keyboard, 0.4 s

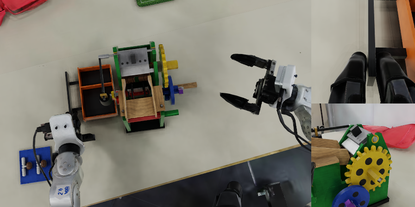R 152 628 218, -95 -11 30, 30 1 95, 81. L -214 806 178, -15 49 86, 99 2 16, 5. Camera 835, 0 97 25, 100 0 0

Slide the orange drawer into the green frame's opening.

L> d8 r3 e1 x5
